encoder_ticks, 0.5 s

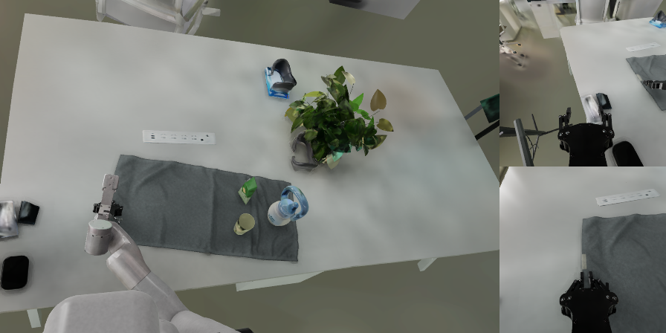R joints 19 -10 -38 -78 46 33 -66, 515 -19 25, 69 -15 -71, -21 -98 0, 12. L joints 4 15 -24 -115 14 56 -53, 462 324 120, 77 -24 -60, -28 -96 2, 70. Camera 15 14 1236, 43 -39 -82, -19 -92 34
2259,1930,1613,1163,2566,2418,1300,12,2096,2218,1775,739,2209,2681,1442,70

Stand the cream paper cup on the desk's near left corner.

2260,1929,1615,1141,2570,2434,1284,31,2096,2218,1775,739,2209,2681,1442,70
